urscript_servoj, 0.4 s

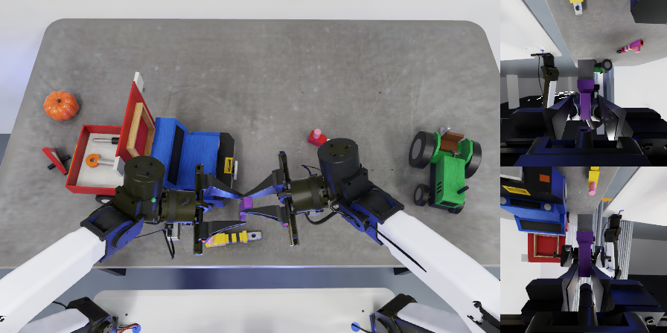R joints 33 72 46 -3 -57 150, 203 -4 232, -6 96 -28, -100 -8 -5, 20. L joints -34 69 39 3 50 -155, 202 8 205, 3 -95 -30, 100 2 2, 47. Camera 9 -5 835, 41 -1 -91, -1 -100 1
servoj([0.5727, 1.2529, 0.8091, -0.0606, -0.9991, 2.6151]) # right
rq_move(198) # right
servoj([-0.5979, 1.2112, 0.6796, 0.0521, 0.8737, -2.7012]) # left
rq_move(120) # left

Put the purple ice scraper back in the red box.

servoj([0.5715, 1.2539, 0.8092, -0.0623, -1.0022, 2.6145]) # right
rq_move(255) # right
servoj([-0.5966, 1.2159, 0.6733, 0.0699, 0.8669, -2.7136]) # left
rq_move(255) # left
